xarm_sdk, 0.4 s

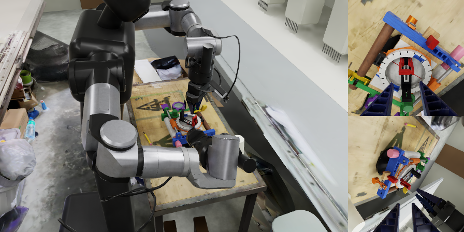R 264 -256 226, -14 82 -55, -52 41 75, 18. L 308 -45 190, -1 3 -100, -66 -75 -1, 37. Camera 113 -981 905, 9 78 -62, 99 -12 0
right.set_servo_cartesian([264.4, -255.6, 225.9, 126.4, 21.5, -155.1])
right.set_gripper_position(145)
left.set_servo_cartesian([307.6, -44.8, 189.5, -179.2, 1.7, -41.3])
left.set_gripper_position(301)

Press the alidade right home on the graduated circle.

right.set_servo_cartesian([264.3, -255.6, 225.7, 126.3, 21.5, -155.1])
right.set_gripper_position(140)
left.set_servo_cartesian([283.0, -20.5, 176.6, -179.5, 0.9, -42.9])
left.set_gripper_position(265)
